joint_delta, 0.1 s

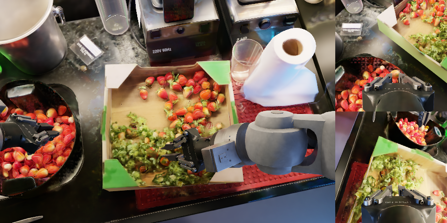R joints -138 -33 87 128 52 -27 -15, 386 -35 65, 28 59 -76, 94 -1 35, 14. L joints 116 31 -68 -105 -80 41 27, 491 197 93, 25 -37 -89, -85 -53 -2, 15. Camera 229 -10 755, 35 -8 -94, -25 -97 -1

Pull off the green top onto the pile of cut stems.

R470459501488509489540496 L501534579530437488430497
